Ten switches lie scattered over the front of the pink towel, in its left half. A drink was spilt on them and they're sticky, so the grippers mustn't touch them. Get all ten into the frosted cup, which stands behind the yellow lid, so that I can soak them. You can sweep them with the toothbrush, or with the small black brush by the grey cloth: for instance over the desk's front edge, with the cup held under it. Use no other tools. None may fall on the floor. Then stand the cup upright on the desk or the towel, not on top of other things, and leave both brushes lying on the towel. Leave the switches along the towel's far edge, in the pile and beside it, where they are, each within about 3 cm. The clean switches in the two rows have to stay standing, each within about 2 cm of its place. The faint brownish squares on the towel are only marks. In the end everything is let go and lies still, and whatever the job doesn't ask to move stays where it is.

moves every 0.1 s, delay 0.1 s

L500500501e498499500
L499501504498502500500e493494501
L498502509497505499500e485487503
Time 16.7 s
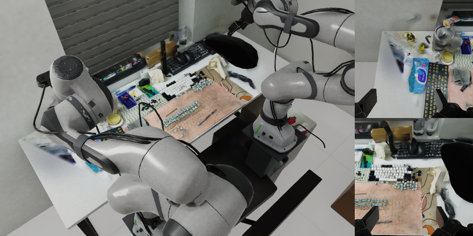C551 R574688534470588535577501564088e657639408 L412683403468587538577500564089e520640297

L497503516494509499500e474479505
L495503524491513499500e462470509
L492504532489517499500e450461515
L489507539487520498500e440455523
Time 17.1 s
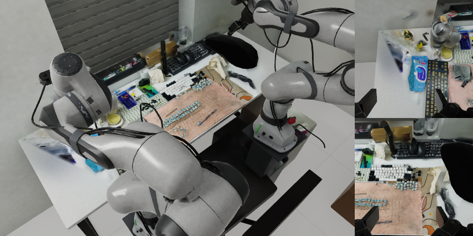C551 R574688534470588535577501564088e657639408 L412685405470588536580503560089e518637297

L486511545484522498500e432451533
L484516551482524499500e427450544
L484522557479526500500e424452557
L484528562477528500500e425456570
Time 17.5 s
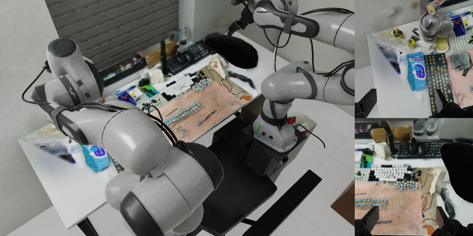C551 R574688534470588535577501564088e657639408 L411689418478593529592510538089e500625305

L485534567475530502500e429462583
L487540570474531503500e436470596
L489546572472532505500e445479606
L492551574471533508500e457490614
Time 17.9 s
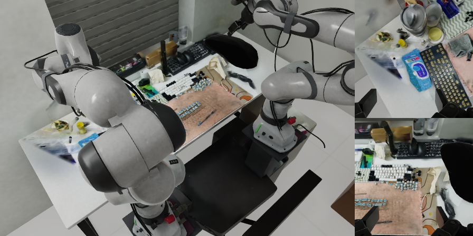C551 R574688534470588535577501564088e657639408 L409698434482597516598516511089e483615321

L495554575470534510500e470501619
L499557576469535512500e484512622
L503558575469535514500e496523621
L509558575469535515500e509534616
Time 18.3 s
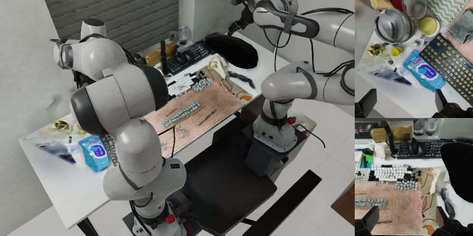C551 R574688534470588535577501564088e657639408 L411715454475597497593523473089e473613351

L513557574470536517500e524543610
L516553573470537520500e537551603
L519549569471536522500e545557592
L520544565473534522500e550561579
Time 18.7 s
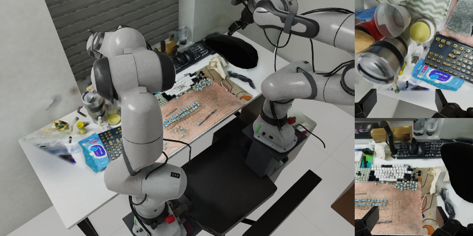C551 R574688534470588535577501564088e657639408 L419737476455588482570521431089e478624384

L522539560475532522500e552563566
L523533556477530522500e552563553
L524528551479528521500e550561542
L524523546482525520500e546557532
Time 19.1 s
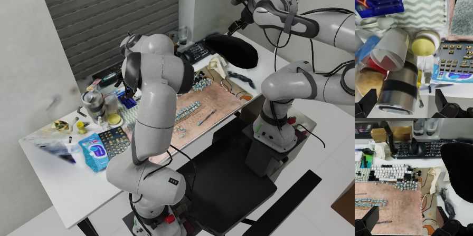C551 R574688534470588535577501564088e657639408 L429752492434573482540513409089e492640403

L522517540484522518500e540551524
L519511534487518516500e533544517
L514505527489514513500e526535512
L507499520492510510500e517525508
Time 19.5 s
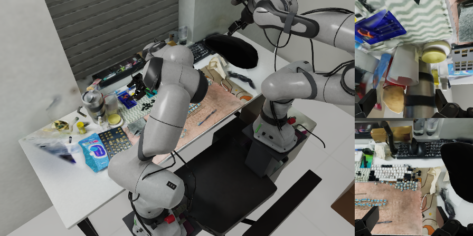C551 R574688534470588535577501564088e657639408 L438761502420559489517505402089e504653410

L501494514494506507500e509515504
L497491509496503504500
L496490506497502503500
L496490504498501502500
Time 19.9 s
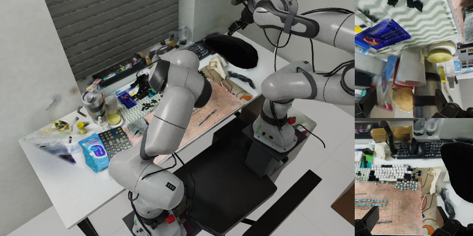C551 R574688534470588535577501564088e657639408 L440762505417555491511502401089e507658411

L497491503498501502500
L498492503498501502500
L499493502498501502500
L500496502
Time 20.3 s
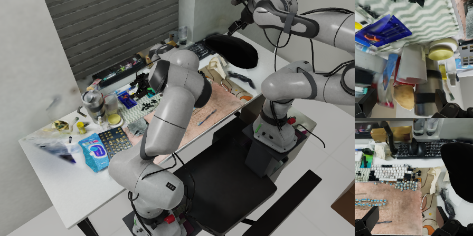C551 R574688534470588535577501564088e657639408 L439761506416554491511501401089e507658411

hold
hold
hold
hold
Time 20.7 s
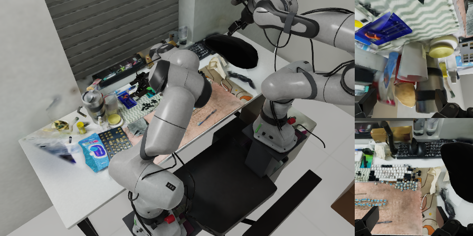C551 R574688534470588535577501564088e657639408 L439760506416553491510500401089e507658411

hold
hold
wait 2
R494513496499495497500 L492505497
R488526491497491494500 L485511495
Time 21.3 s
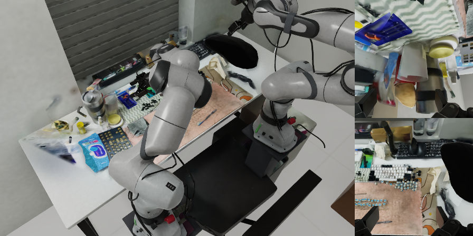C551 R574688534470589535577501564088e658639408 L439760506416553491510500401089e507659412

R483534489497488492500 L480515494
R480539488496486490500 L477520493
R478541490497484490500 L475523494
R479539492497485490500 L476523495502501497500
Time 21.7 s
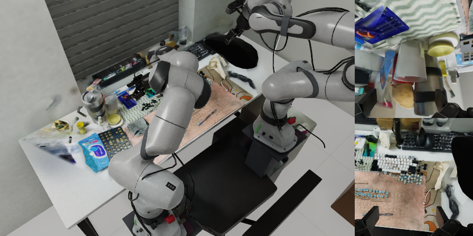C551 R570698529473592528570499571088e658636412 L434762504414551490511498401089e507660413

R479540493497484490500 L478522496502501497500
R479540493497484489500 L480521496503501497500
R480538493497484490500 L483519497503501497500
R480540493497484489500 L484518497503501497500
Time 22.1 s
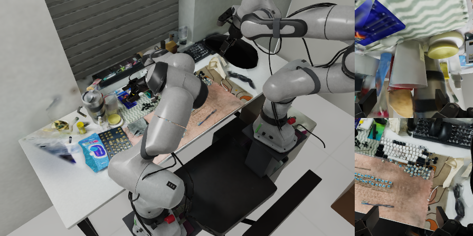C551 R564710525478595520559496581088e656630421 L428767503414551489511497401089e505663414

R479541493497484489500 L484518498504500497500
R480539493498485490500 L485517498504500497500
R479540493497484490500 L485516499504500497500
R479541493497483489500 L486516499504500498500
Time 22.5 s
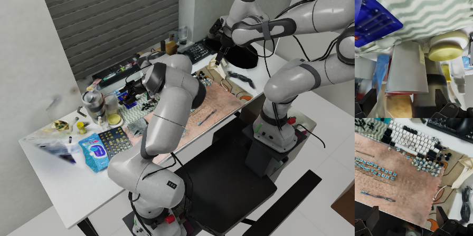C551 R559721521484598514546495588088e650622430 L423770502415551489511497401089e503664416

R479539494497484490500 L488515500504501498500
R478539494497484489500 L489514500504501498500
R478539494497483489500 L489514500504500497500
R479534496497484490500 L491513500504500497500
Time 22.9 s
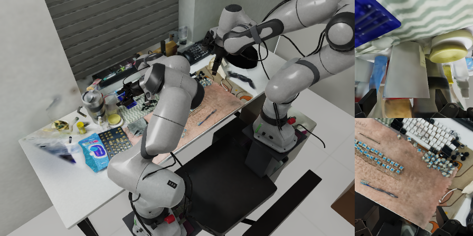C551 R554734516492599508532495594088e641616441 L420773501414551489510496401089e502666417

R480536495496483489500 L490513501504500497500
R481538493496482488500 L489513501504500497500
R484531496497485490500 L490512502504500497500
R485531495497482492500 L490512502504500498500
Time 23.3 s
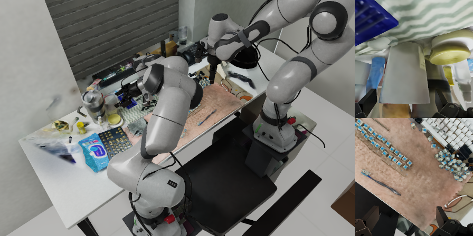C551 R551744512502600503517496598088e629613450 L417775501415551489511496401089e501667417

R487530495497479494500 L489513502504501498500
R489530493497476495500 L490512503504501498500
R491529491496474496500 L491512503505501497500
R493528490496473497500 L491512503505500497500
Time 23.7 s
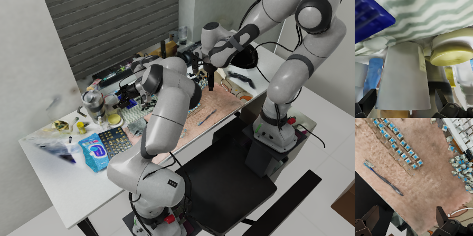C551 R549754508508600500497500600088e620612457 L414776500415551489510496401089e500668418

R495526490496473498500 L492511503505500497500
R498525490497473498500 L492511503504500498500
R501524489497473498500 L492511503504500498500
R503524487497473498500 L494510504504500498500
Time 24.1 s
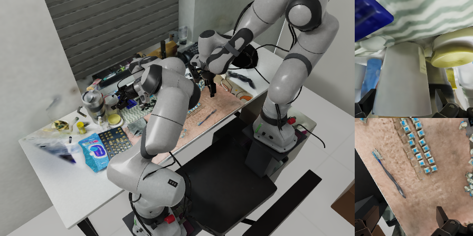C551 R548761504512599499472505596088e613612461 L412777500415551489511496401089e499669418

R505524486496473498500 L496509504504500498500
R505522487496474498500 L497508505505501497500
R505520489497477499500 L498507505505501497500
R504516491498480499500 L498507504504500497500
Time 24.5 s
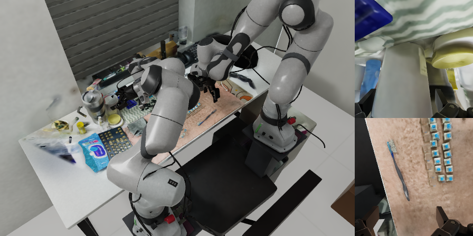C551 R550768499515599497449510585088e608613464 L412778500415551489510496401089e499669419

R502511494499486500500 L498507503504500498500
R501509495499488500500 L498506501503500498500
R500507496499489500500 L500505501
R500508496499489500500 L501503499
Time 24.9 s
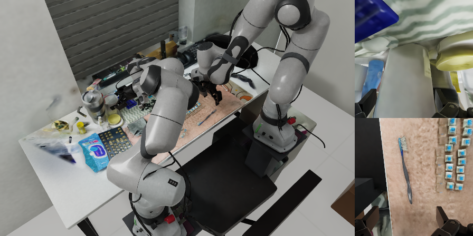C551 R552772497517599497438513578088e605614465 L411779501415552491510499401089e498669419

R500508495499489500500 L502502499
R500509495499489500500 L503501498
R500508496500490500500 L502500498
R500506497500492501500 L501499498
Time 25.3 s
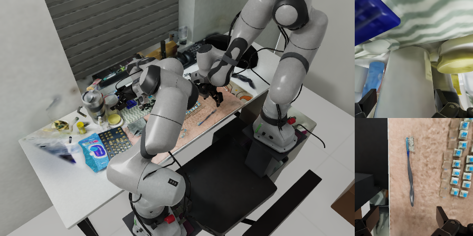C551 R552774495518598497432515572088e603614466 L411780501415553491510500400089e498670419

R499504499500495501500 L500499498
R499502500500496501500 L500499498
R498501501500497501500 L500499498
R498500501500497501500 L500499498
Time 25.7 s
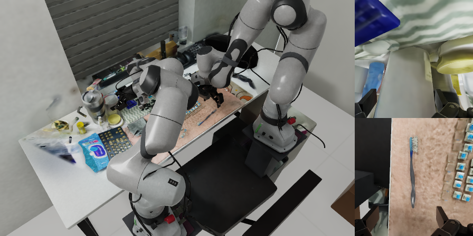C551 R553775495518598497429515569088e602615466 L411780501415553491510500400089e498670419

R498500501 L500498499
L501498499
L501498499
L501498499
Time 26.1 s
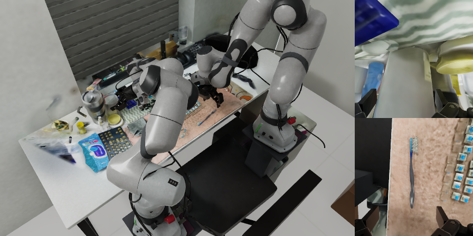C551 R552775495518598498428515568088e602615466 L411780501415553491510500400089e498670419

L501498499
hold
hold
hold
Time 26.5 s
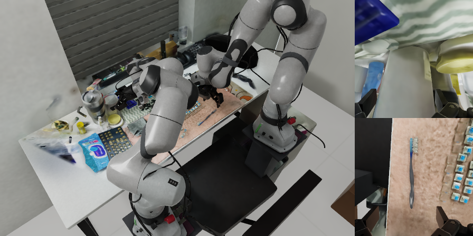C551 R552775495518598498427514567088e602615466 L411780501416553491510500401089e498669419

hold
hold
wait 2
R503508501500501504481 L500500500500500500482
R505516501499502508481 L500500500500500500482
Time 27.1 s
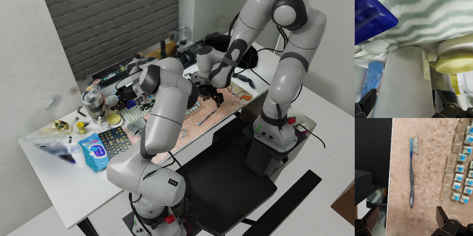C551 R552775495517599498427514567087e601615466 L411780501416553491510500401088e498669419

R509522501498503510467 L500500500500500500460
R510526500497503510478 L500500500500500500460
R508526501497503507473 L500500500500500500460
R505525502498502503484 L500500500500500500460
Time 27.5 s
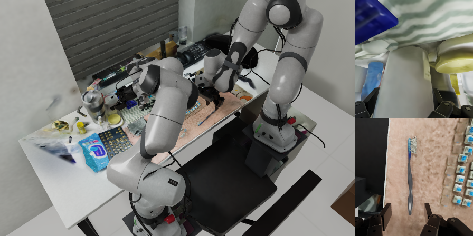C551 R553780495508600497427508568055e599615468 L411780501416553491510500401080e498669419

R502524502499501501478 L501494500
R499522501499501500486 L502488501
R497518501499501500494 L505477501
R496515502 L508468501
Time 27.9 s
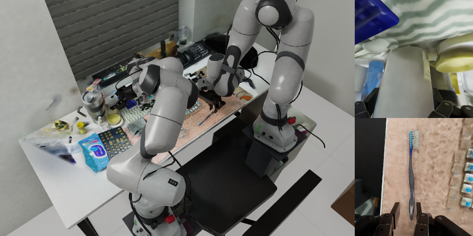C551 R556786495505600496427506568029e592618472 L411779501416553491510500401080e498669419

R495511503 L510461499
R495509503 L510459497
R495507503 L508463495
R494505502 L506468495497500502490
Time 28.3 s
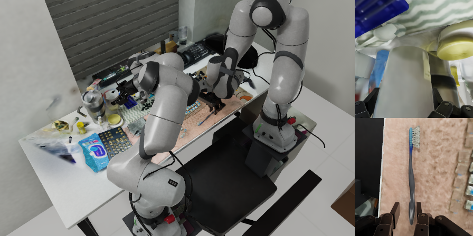C551 R556790495506600496427507568030e588621475 L414770503417555493510502401080e498662416

R494504502 L504474494497500502490
R495503502 L502478495497500502490
R495502502 L501480495497500502490
R495502502 L500482496497500502490
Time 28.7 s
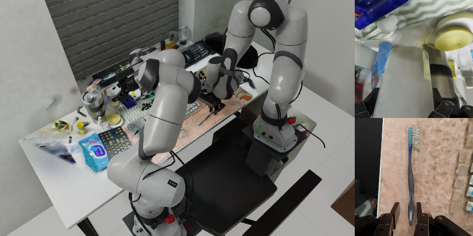C551 R556791495506600496427507568030e587621475 L416765502417555493510502401080e499658414

R495502502 L500482496497500502490
R496502502 L501482497497500502490
R498502501 L500485497497500503490
R499502500 L500487497498500503490
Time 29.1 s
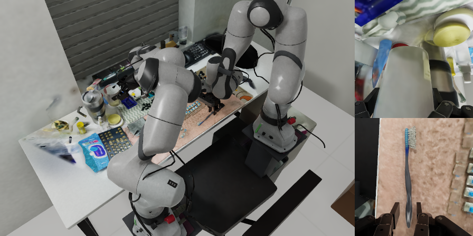C551 R555791495505600496428507569030e586622476 L417761502417555492510502401080e499656413

R500502500 L499490497498500503490
R500502500 L498491497498500503490
R500502500 L498492498498500502490
L498491498498500502490
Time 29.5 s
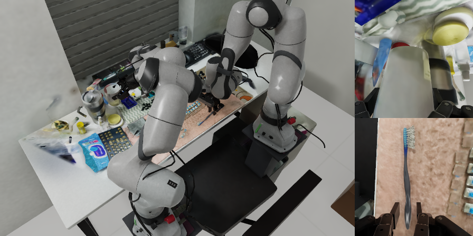C551 R555792495505600495428507569030e586622477 L417761502417555492510501401080e499655412

L499493498
L500495499
L500498499
hold
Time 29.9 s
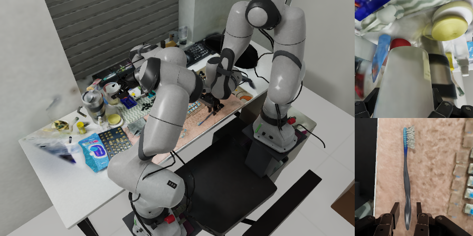C551 R555792495506600495428508569030e585623477 L417758502416553492510500400080e500655412

hold
hold
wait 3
L513501493500507500490
R501501499 L526502485500514500490
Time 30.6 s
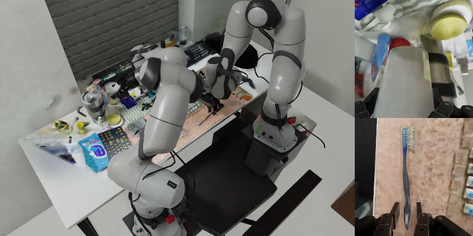C551 R554792495505600495428507569030e585623477 L416758501415553492510500400080e500655412

L527502485501515500490
R501501499500500500494 L534501479502518499490
R501502499500500500494 L537501477503520498490
L530501479503517497490
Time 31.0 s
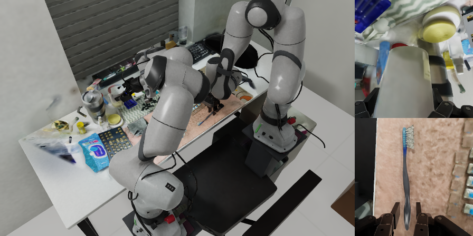C551 R554792495505600495428507569029e585623477 L423759498414551501497497400080e505650407

L533502476503518497490
L536502476503520496490
L530502480503516497490
R501500500500500500495 L534502478502517496490
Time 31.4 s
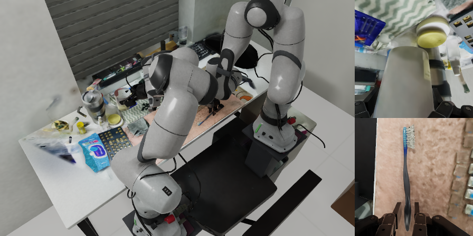C551 R555793495505600495428507569024e585623477 L433759492416551521474497403080e510642398

R501500500500500500495 L537501478502519496490
L531500482503516496490
L534500480503517496490
L537499479502519496490
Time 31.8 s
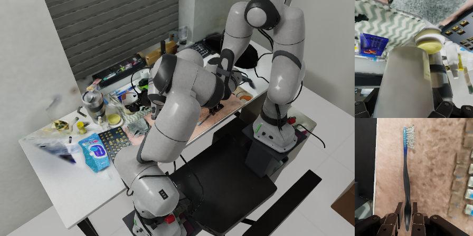C551 R555793495505600495428507569018e585623478 L442760486421551534459497409080e513637392

L531499484502516496490
L534499481502517496490
L537499481502519496490
L531498485502516496490
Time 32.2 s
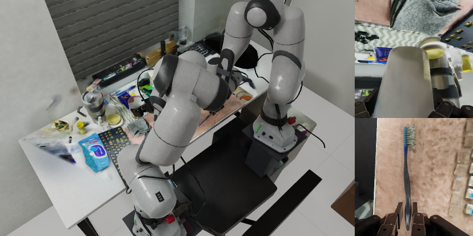C551 R555793495505600495428507569018e585623478 L453760480430552549441496420080e514632384

L534498483502511496490
L535497482502506496490
L539495481503505497490
L529493487503503498490
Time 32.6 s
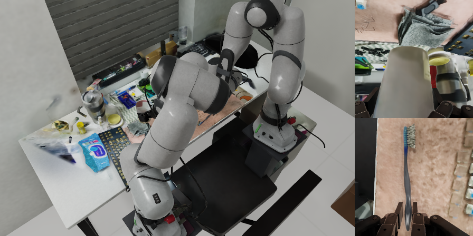C551 R555793495505600495428507569018e585623478 L462762474437554556431497427080e513628379

L530494486504502498490
L531495484503501498490
L537496481503501499490
L530496486503501499490
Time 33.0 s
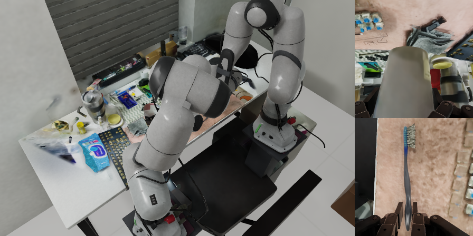C551 R555793495505600495428507569018e585623478 L473762468441554560428498431080e513625373

L532495485503501500490
L533495485502501499490
L537496482502502499490
L530495487
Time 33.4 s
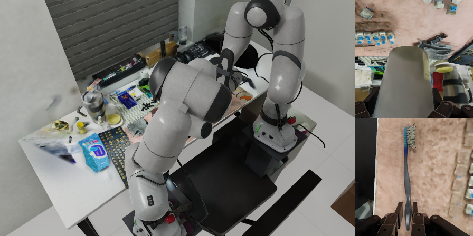C551 R555793495505600495428507569018e585623478 L484763462443554562426499433080e513623369

L531495486
L533495485502501500490
L538496483502502500490
L530495488
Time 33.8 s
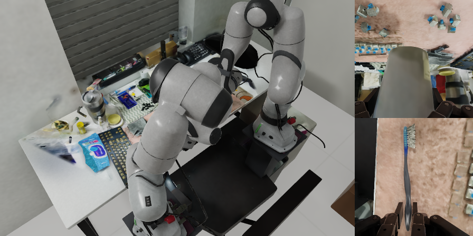C551 R555793495505600495428507569018e585623478 L494764456445554564424499435080e513622366

L531496487501502500490
L533496486501502500490
L538496483
L531495487
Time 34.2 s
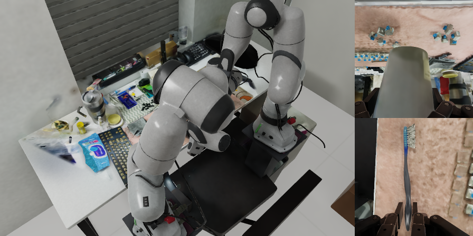C551 R555793495505600495428507569018e585623478 L504764450447554565422499437080e514622362

L533495487502502500490
L535496486502502500490
L540496484501502500490
L534496489
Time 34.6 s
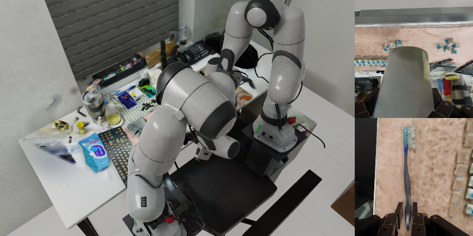C551 R555793495505600495428507569018e585623478 L513765444449554567420499440080e516622359

L536499491502502500490
L537503491502503500490
L541508488502503501490
L533507493502502501490
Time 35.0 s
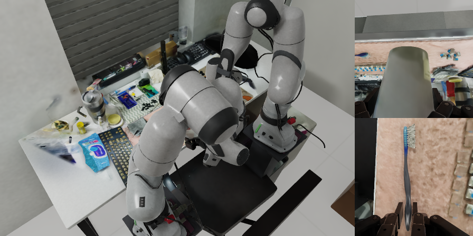C551 R555793495505600495428507569018e585623478 L523766438452555568418500442080e518623356

L526520498503501502490
L520532502503500502490
L517543504503499501490
L515539505503498500490
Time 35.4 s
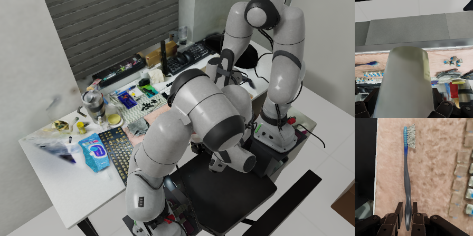C551 R555793495505600495428507569018e585623478 L529768434453555569417498445080e522625354

L512546506502498499490
L510551508502498498490
L508557508502498497490
L507549508502498497490
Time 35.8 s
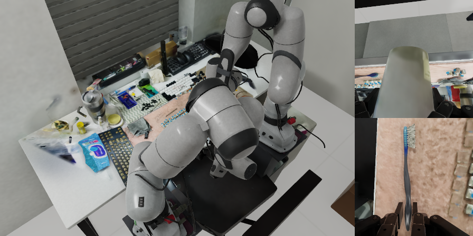C551 R555793495505600495428507569018e585623478 L531779433452553570416497445080e534634354

R500500500500500500481 L506552508501498497490
R500500500500500500481 L507555508501498497490
R500500500500500500485 L507560508501498497490
R500500500500500500491 L506551508501498497490
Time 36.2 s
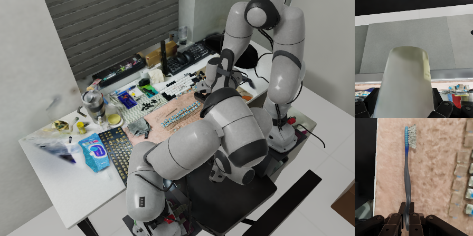C551 R555793495505600495428507569009e585623478 L531790433452552570417497445080e543644355

R500500500500500500491 L506555507501498497490
R500500500500500500491 L505558506501498496490
L505555506500498496490
R498487499 L502555507500498497490
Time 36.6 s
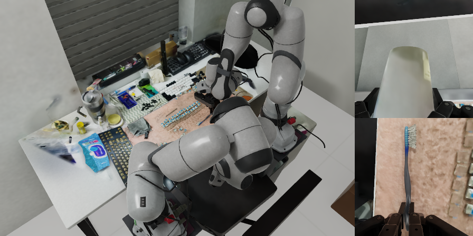C551 R555793495505600495428507569009e585623478 L532800434452552571417497445080e550653356

R497475499 L500555509500498497490
R483472494500502501491 L496545513500498496490
R472473488501504501491 L492536517500498496490
R469478485501505500491e510490475 L492527518500498496490
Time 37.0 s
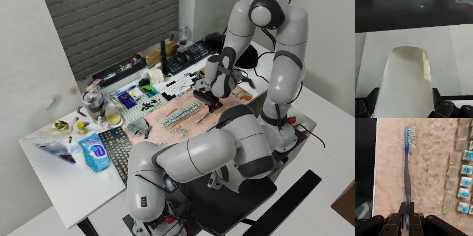C551 R552789496504600496428505569009e588621475 L531812435451551571417497444080e554664358

R462485481501507500491 L492520519500499496490
R457490481501508499491 L492516520500499496490
R458494484500508499491 L493515518499499496490
R457496485500508499491 L493515515499499496490
